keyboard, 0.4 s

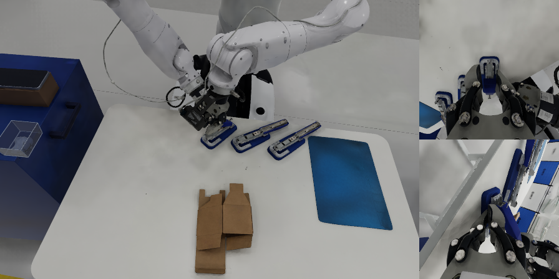R 55 712 591, 59 60 -54, 44 -80 -40, 0. L 13 649 518, -21 96 -19, -68 0 73, 26. Camera 729, 2 81 59, 100 -3 0

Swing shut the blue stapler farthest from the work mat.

L> a6 f16 s5 x8
